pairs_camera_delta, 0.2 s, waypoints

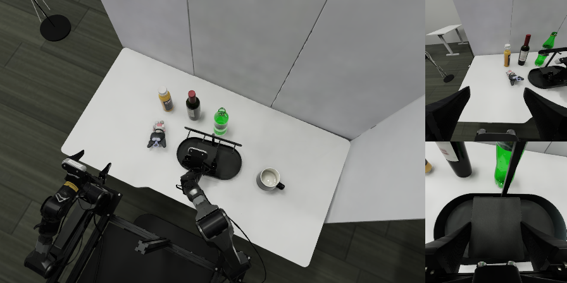R -40 73 1356, 22 -40 89, 96 27 -11, 89. L -427 67 1129, 32 -65 69, 91 42 -2, 101. Camera 1379, 0 -28 -96

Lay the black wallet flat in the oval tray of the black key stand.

R: position x=-4 y=+5 z=+28 rotation rx=-3.4 ry=-2.2 rz=+0.1 grip=-10
